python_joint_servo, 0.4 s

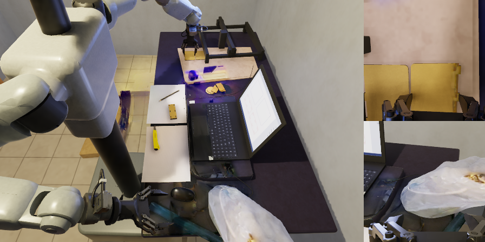R joints 44 -62 -106 138 41 -19 -17, 301 -331 202, 80 22 -56, 27 -96 1, 89. L joints 155 27 -60 -37 -27 -26 45, 355 754 23, -2 7 -100, -99 -11 2, 72. Camera 345 -538 901, -2 62 -78, 100 3 0
right.servo_j([0.761, -1.079, -1.847, 2.416, 0.719, -0.331, -0.302])
right.gripper.move(0.089)
left.servo_j([2.705, 0.471, -1.044, -0.653, -0.468, -0.461, 0.780])
left.gripper.move(0.072)

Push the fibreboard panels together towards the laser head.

left.servo_j([2.701, 0.471, -1.040, -0.656, -0.469, -0.461, 0.778])
left.gripper.move(0.087)
